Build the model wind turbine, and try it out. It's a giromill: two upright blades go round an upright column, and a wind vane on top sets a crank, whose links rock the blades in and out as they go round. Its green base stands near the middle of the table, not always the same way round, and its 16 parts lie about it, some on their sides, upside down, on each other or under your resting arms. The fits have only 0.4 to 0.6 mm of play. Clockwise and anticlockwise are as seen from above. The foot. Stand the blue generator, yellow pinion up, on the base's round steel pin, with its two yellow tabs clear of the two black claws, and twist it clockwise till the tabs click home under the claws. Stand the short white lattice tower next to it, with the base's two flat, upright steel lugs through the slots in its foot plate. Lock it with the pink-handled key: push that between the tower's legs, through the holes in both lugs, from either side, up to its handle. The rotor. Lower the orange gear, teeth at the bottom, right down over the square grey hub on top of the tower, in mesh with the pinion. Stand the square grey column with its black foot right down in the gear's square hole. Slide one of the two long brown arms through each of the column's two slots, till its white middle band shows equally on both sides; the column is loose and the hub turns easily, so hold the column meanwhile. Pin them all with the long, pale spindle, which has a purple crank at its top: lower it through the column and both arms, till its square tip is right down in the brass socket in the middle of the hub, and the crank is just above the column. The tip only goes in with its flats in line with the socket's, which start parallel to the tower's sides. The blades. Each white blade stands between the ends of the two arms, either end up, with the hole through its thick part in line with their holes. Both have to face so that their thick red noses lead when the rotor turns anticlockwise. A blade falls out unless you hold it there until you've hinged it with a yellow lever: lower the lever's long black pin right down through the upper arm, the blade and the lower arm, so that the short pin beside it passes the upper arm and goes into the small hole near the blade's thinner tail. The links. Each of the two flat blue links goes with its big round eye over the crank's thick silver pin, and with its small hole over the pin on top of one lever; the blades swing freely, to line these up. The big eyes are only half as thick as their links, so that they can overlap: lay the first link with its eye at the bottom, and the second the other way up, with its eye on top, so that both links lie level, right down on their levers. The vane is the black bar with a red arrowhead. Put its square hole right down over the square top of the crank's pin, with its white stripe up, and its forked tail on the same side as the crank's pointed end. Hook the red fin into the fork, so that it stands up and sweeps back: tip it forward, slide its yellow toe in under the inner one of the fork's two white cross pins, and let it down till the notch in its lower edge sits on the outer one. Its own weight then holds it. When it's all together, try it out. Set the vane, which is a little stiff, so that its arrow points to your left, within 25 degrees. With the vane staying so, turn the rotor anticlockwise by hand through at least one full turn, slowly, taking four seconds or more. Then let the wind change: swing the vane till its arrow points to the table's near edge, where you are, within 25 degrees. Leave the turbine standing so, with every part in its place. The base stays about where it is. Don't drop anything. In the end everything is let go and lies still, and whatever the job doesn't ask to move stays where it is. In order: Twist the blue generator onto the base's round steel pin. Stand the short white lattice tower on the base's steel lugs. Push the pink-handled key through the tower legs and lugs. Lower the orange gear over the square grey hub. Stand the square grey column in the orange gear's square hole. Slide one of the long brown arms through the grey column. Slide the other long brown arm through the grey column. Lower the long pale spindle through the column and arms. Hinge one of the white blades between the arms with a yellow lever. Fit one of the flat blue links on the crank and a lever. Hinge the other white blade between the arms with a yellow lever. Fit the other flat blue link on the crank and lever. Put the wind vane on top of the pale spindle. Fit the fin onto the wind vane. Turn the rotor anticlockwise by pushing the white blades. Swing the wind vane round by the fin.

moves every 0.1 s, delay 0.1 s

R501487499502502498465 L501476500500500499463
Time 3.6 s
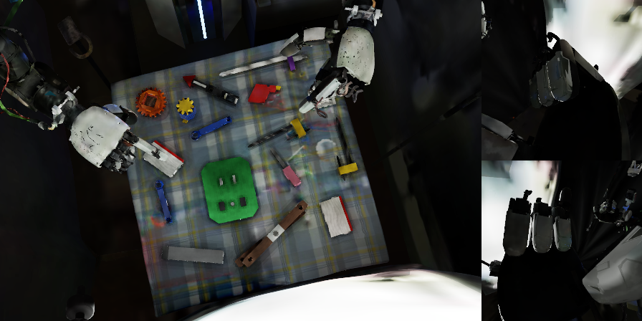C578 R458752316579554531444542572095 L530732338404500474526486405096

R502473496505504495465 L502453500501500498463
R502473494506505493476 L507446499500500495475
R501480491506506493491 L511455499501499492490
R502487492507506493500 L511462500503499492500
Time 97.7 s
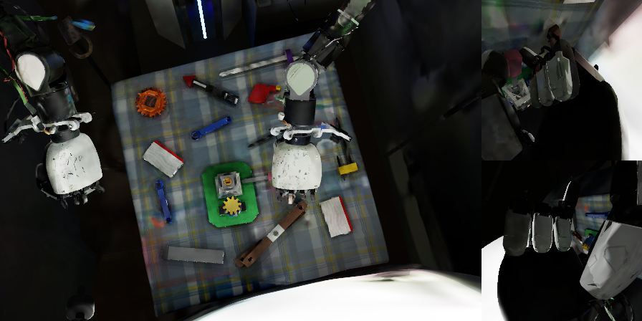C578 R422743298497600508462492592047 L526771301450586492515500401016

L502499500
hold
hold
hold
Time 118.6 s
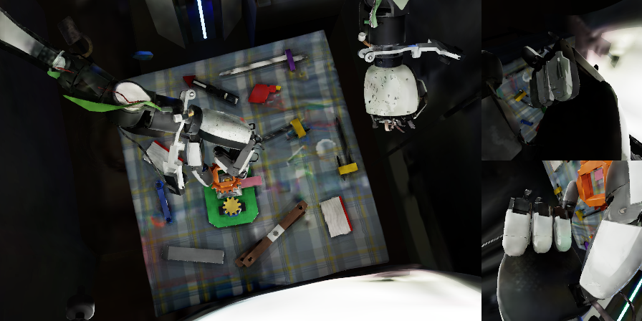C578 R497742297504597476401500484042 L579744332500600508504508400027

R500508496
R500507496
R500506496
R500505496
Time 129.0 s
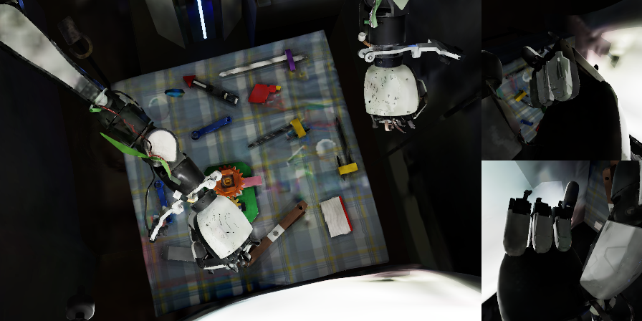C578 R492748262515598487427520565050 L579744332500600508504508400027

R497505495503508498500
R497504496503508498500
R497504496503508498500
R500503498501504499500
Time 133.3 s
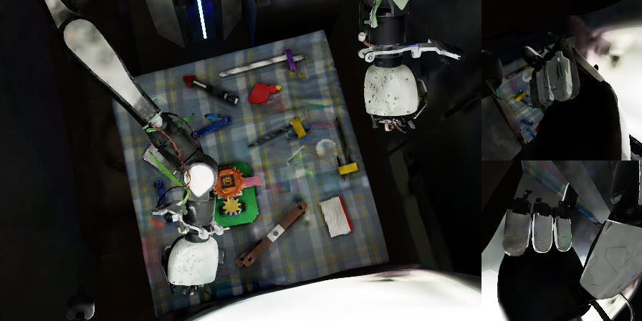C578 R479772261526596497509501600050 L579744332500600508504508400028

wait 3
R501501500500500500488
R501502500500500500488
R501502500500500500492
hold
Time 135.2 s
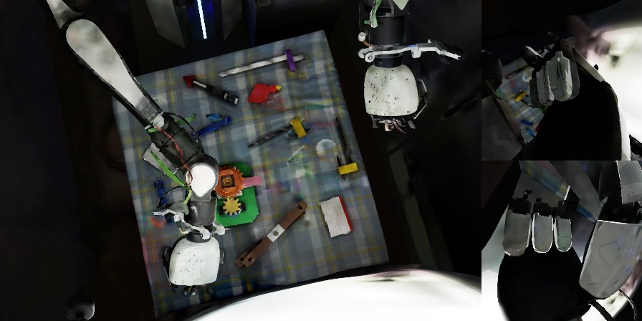C578 R480773261526596497509501600029 L579744332500600508504508400028

hold
hold
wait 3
R500500500500500500494
R500500500500500500494
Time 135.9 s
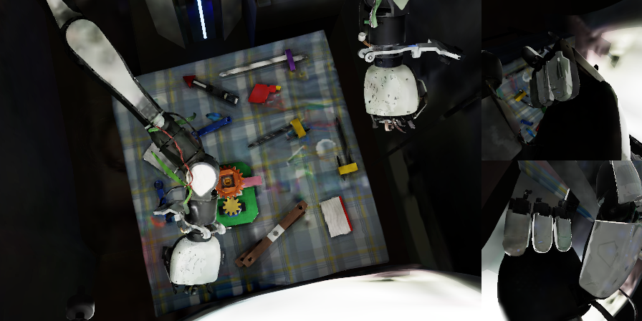C578 R480773261526596497509501600025 L579744332500600508504508400028

hold
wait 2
R499499500500500500489
R500499500500500500489
R499500500500500500489
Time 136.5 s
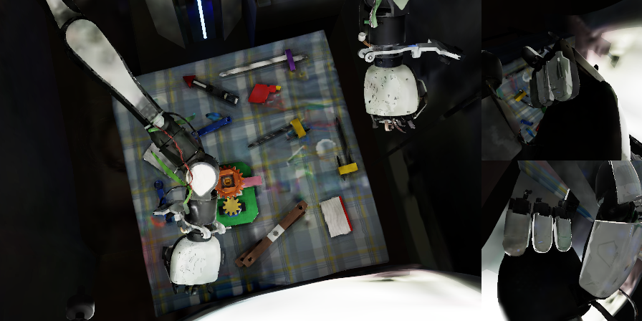C578 R480773261526596497508501600025 L579744332500600508504508400028

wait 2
R501502500
R501504500
R501503500
R499502500
R498501500
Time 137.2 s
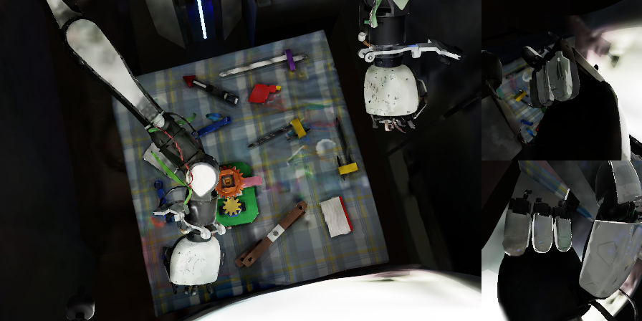C578 R480773261527596497509501600025 L579744332500600508504508400028

hold
R500500500
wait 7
R500486500
R500471500
R490459511501500499490
R481449518501499497490
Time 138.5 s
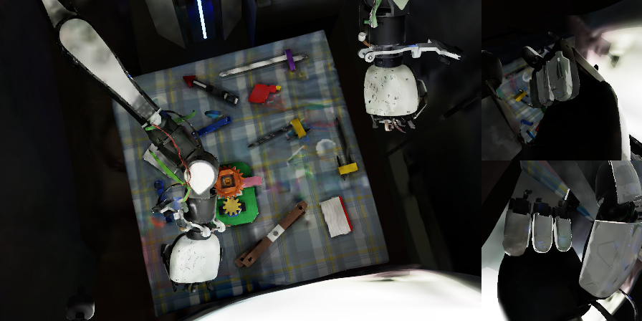C578 R480769263526597499507499600025 L579744332500600508504508400028

R476459525504496495490
R476470527506495493490
R479478525506496493490
R487483528507494491490
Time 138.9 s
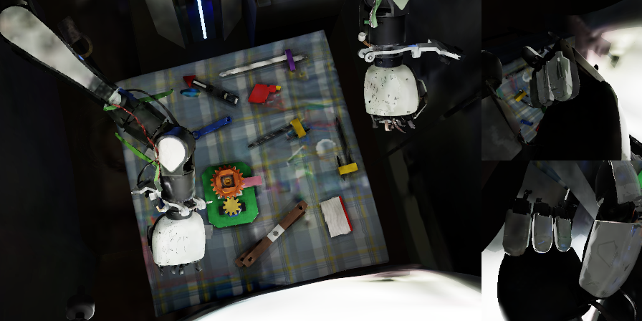C578 R474755275533594509499491600025 L579744332500600508504508400028

R494486532509491488490
R498490521506494491490
R499491520505495490490
R502491526507493488490
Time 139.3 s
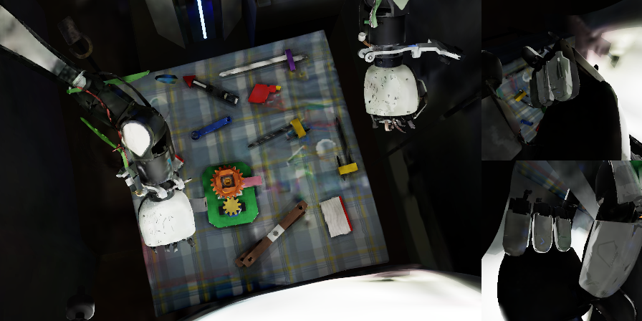C578 R473753285542588522487482597025 L579744332500600508504508400028

R508490534509492484490
R509489533508493483490
R510487530507493482490
R510486529507494482490
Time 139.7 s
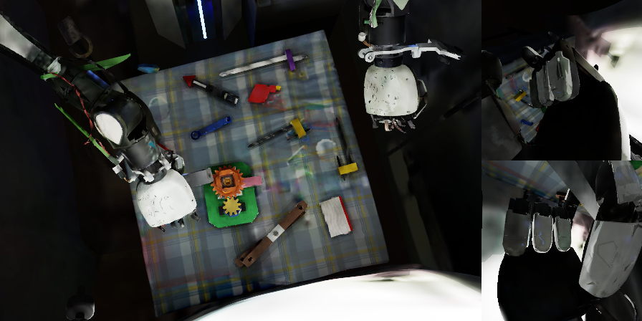C578 R477750298556574538470475592025 L579744332500600508504508400028

R511485527506496481490
R513483525506497481490
R513481522505498481490
R513480520505499480490
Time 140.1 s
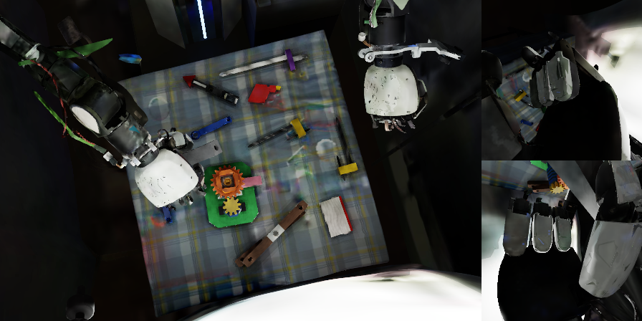C578 R482744307568556547460476588025 L579744332500600508504508400028

R512478516504500480490
R512476513504502480490
R511475509503504480490
R511476506502504480490
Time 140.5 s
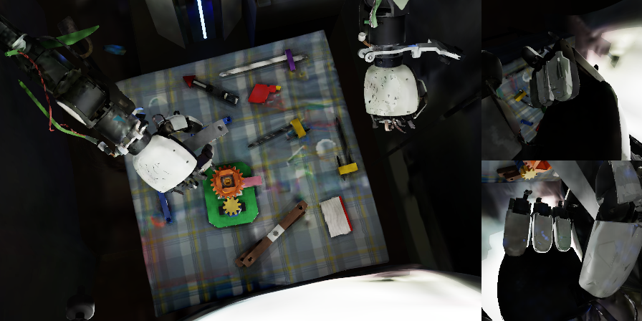C578 R488735314582529549455482587025 L579744332500600508504508400028

R508477501501505481490
R507477497501507481490
R506479492501509481490
R507478490504511480490
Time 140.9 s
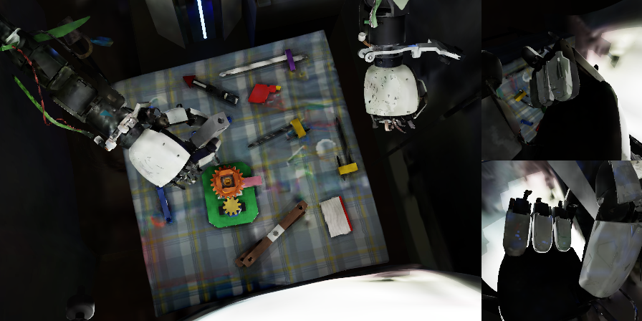C578 R491729314589511544457492590024 L579744332500600508504508400028

R504485485501511482490
R503489482501512483490
R505501476501513484490
R507509473501512486490
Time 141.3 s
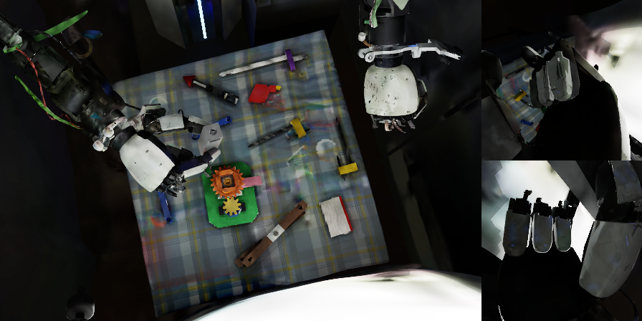C578 R491723306595484526474499597024 L579744332500600508504508400028

R507509482500507491490
R510511489500503495490
R511512491500502497490
R511512491500502498490
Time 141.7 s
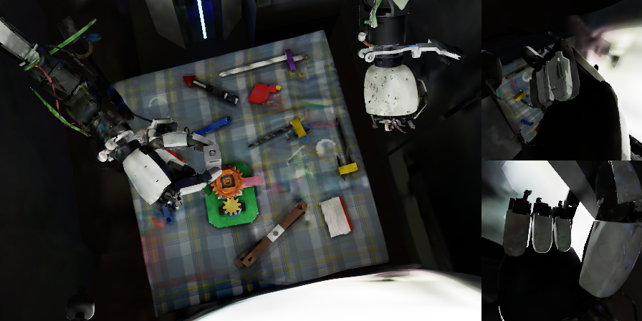C578 R493729300596477518481500598024 L579744332500600508504508400028

R509510493
R508508494500501498490
R507506495
R506505496
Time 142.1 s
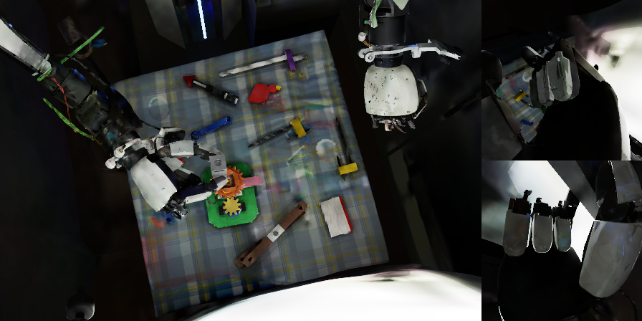C578 R495733298596476516483500599024 L579744332500600508504508400028

R506504496500500498490
R505504495
R505504496500501498490
R505502498
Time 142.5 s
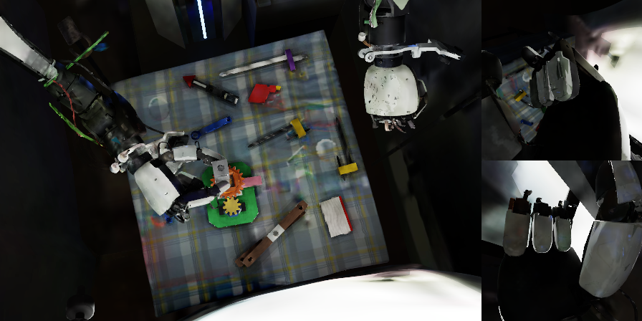C578 R496735296596475515484500599024 L579744332500600508504508400028

R504499499
R503497499
R502497499
R502497499
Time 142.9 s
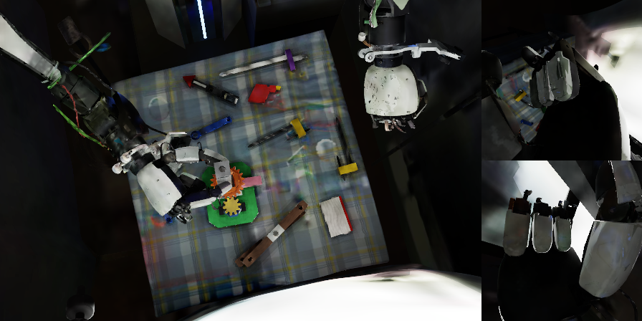C578 R497736296596474515484499599024 L579744332500600508504508400028

R501497499
R501497499
R501498500
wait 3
R501502500
R502505500500498500490
R502508499
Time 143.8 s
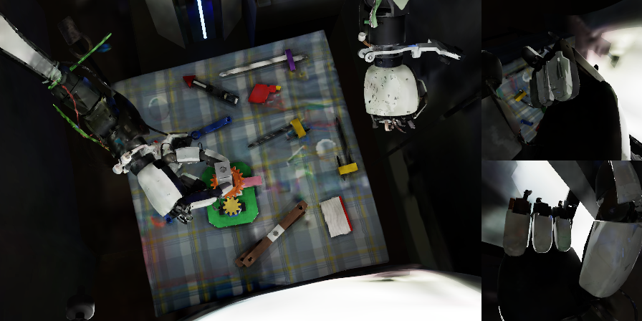C578 R497735296595473516484500599024 L579744332500600508504508400028

R502509499499498501490
R501506500
R500503501
hold
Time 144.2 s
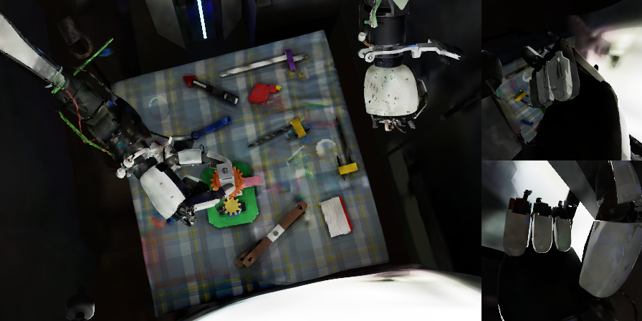C578 R498737296595473518482501598024 L579744332500600508504508400028

hold
hold
R499504500
R498506500501501500490
R499504500
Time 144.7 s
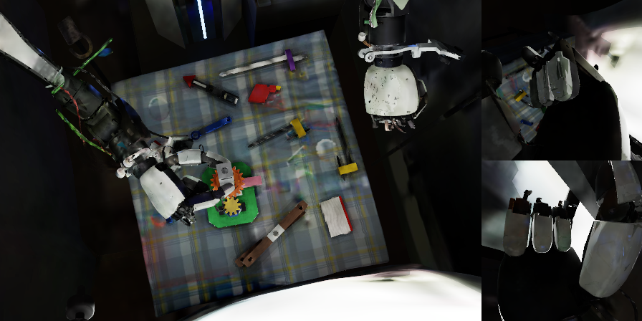C578 R498738296595473517482501598024 L579744332500600508504508400028

R500502500
hold
hold
hold
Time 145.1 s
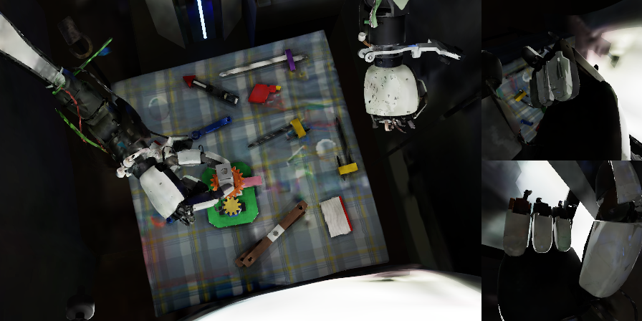C578 R498739296595474517483500598024 L579744332500600508504508400028

hold
R500502500
R501503500
R501504501
R501504501
R500504500
R500504500
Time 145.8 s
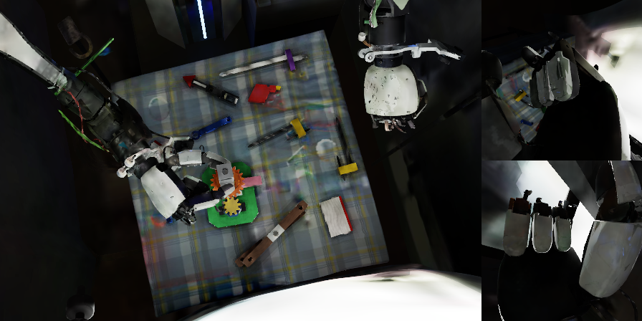C578 R498739296595473517483500598024 L579744332500600508504508400028

R500504500
R500504501
R500505501
R500507501
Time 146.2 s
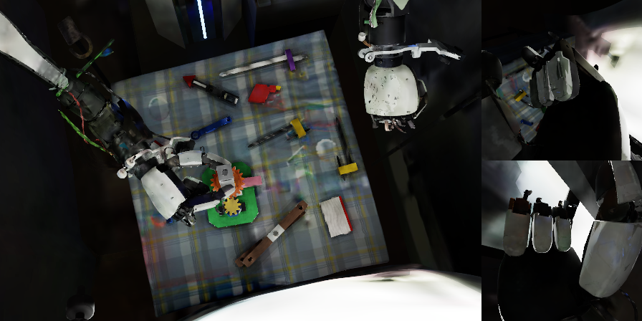C578 R498740295595472516483501599024 L579744332500600508504508400028

R500507501
R500508501
R500509501
R500510502
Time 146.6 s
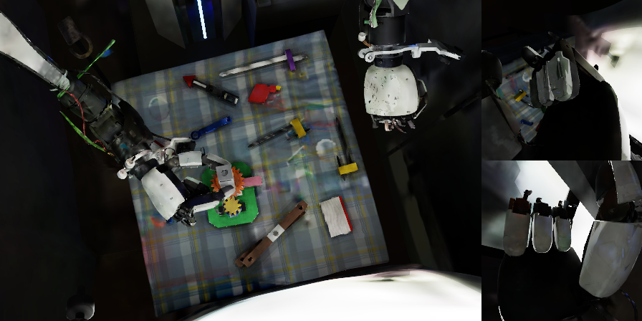C578 R498739295594470516483502599024 L579744332500600508504508400028

R500510502
R499510502501499503490
R499510502501499503490
R499510503502499503490
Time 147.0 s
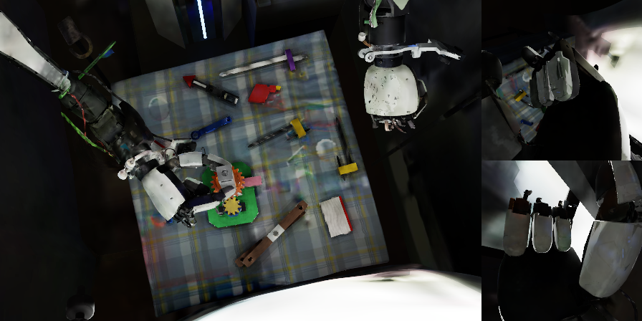C578 R498739295594470517483503599024 L579744332500600508504508400028

R499510503502499503490
R499510502502499503490
R499509502501500503490
R500500500500500500490
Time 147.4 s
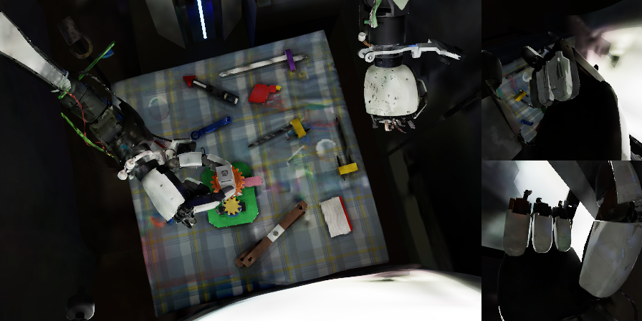C578 R498739295594470517483503599024 L579744332500600508504508400028

R500500500
hold
hold
hold
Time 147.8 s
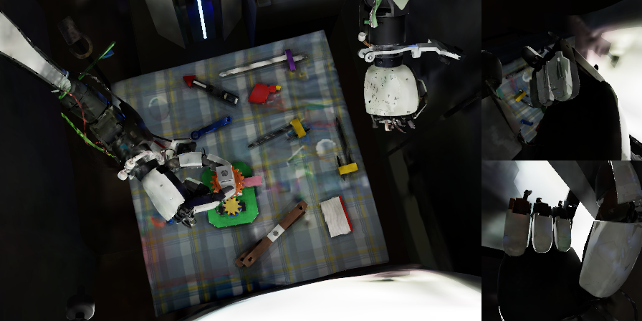C578 R498739295594470517483503599024 L579744332500600508504508400028

R500498500
R500494500
R500493501500496502490
R499492501501493502490
R499491500500492501490
R499490499499493501490
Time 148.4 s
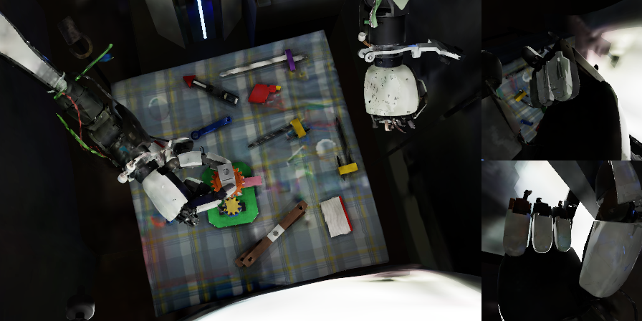C578 R498740296593473524475499597024 L579744332500600508504508400028

R500490498498496500490
R500490498
R501490498499500497490
R500490498499500497490
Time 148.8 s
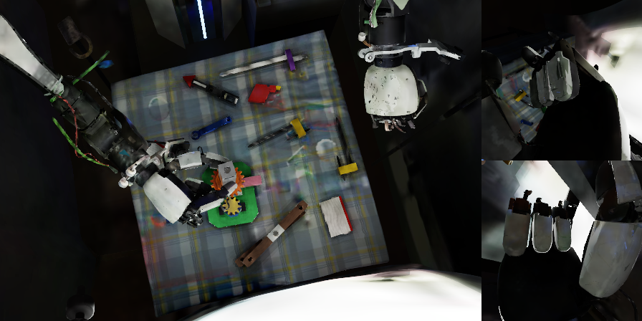C578 R498741297593476528471498596024 L579744332500600508504508400028

R500490498499500497490
R501490498498501497490
R500492498499501497490
R500493499
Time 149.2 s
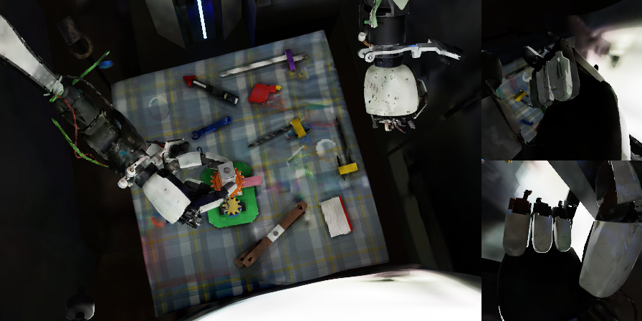C578 R498740297593475527471498596024 L579744332500600508504508400028

R500496499
R501497500
hold
hold
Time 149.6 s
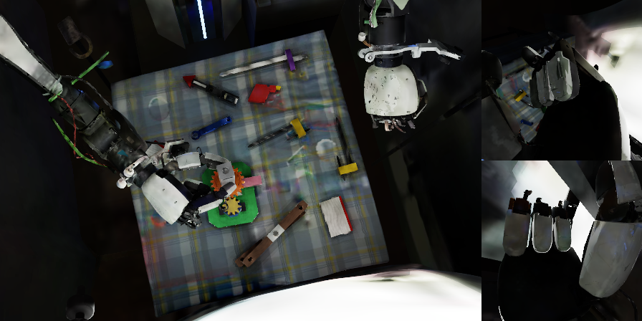C578 R498739296593474527472499596024 L579744332500600508504508400028

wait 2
R500502500
R500503500
R500504500
R500505499
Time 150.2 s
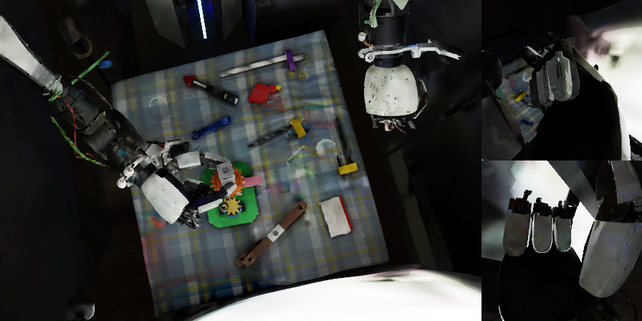C578 R498738296593474527472500596024 L579744332500600508504508400028

R500504499
R500505500
R500505501
R500505500
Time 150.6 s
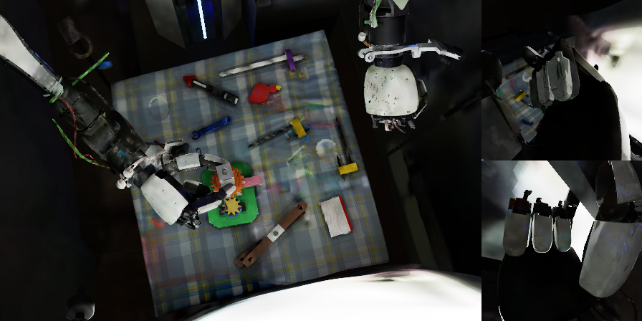C578 R498740296593474527472500596024 L579744332500600508504508400028

R500504500
R500503500
R500502501
R500502501
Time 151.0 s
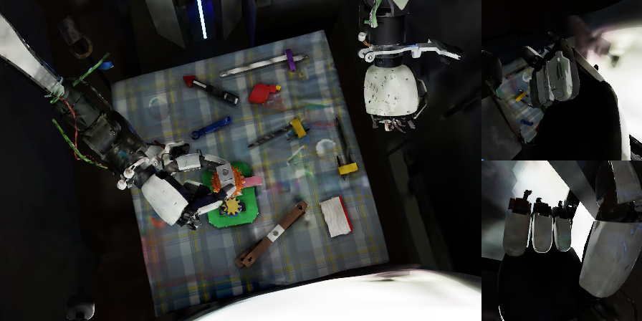C578 R498740296592473527472500596024 L579744332500600508504508400028

hold
R500502500
R500503500
R500504500
R500505501
R500505501
R500505501
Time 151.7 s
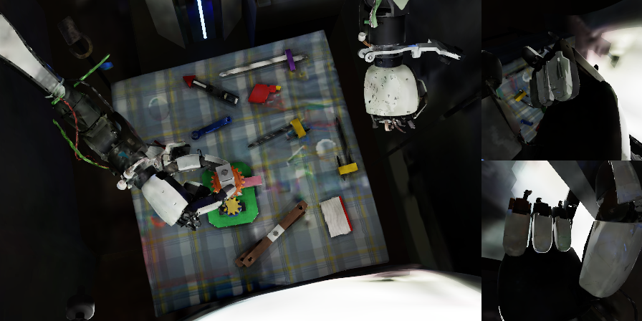C578 R498740295592472527472501596024 L579744332500600508504508400028

R500506501
R500507501
R500508501
R500509501
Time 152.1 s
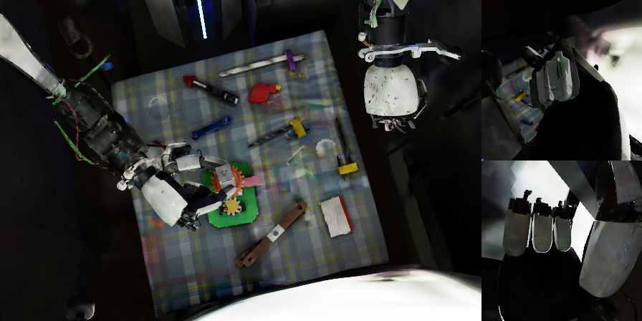C578 R498740295592471527473502596024 L579744332500600508504508400028

R500509502
R500508502501499503490
R500508502501499503490
R500509502501499503490
